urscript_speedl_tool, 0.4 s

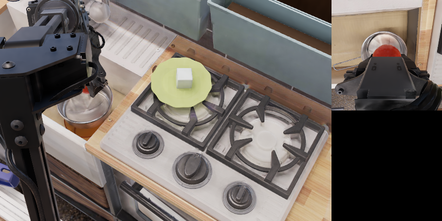R -132 580 426, 1 100 -2, 80 -1 -60, 41. Camera 600, 0 84 54, 100 0 0

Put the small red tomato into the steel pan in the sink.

speedl(in_tool([0.007, -0.003, 0.065, 0.00, 0.00, 0.00]), a=5)
rq_move(255)
